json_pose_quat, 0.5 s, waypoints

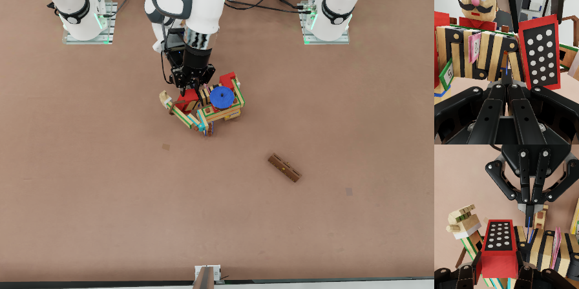R 426 -54 221, 36 -22 -91, -33 88 -34, 45. L 387 -45 149, 93 38 1, 37 -92 16, 1. Camera 885 16 1050, -32 2 -95, 1 100 2
{"right": {"position": [0.426, -0.054, 0.221], "rotation": [0.158, -0.196, 0.957, -0.145], "gripper": 0.045}, "left": {"position": [0.387, -0.045, 0.149], "rotation": [0.081, -0.679, -0.189, -0.705], "gripper": 0.001}}

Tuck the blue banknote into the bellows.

{"right": {"gripper": 0.004}, "left": {"position": [0.390, -0.041, 0.148], "rotation": [0.079, -0.685, -0.188, -0.700], "gripper": 0.000}}
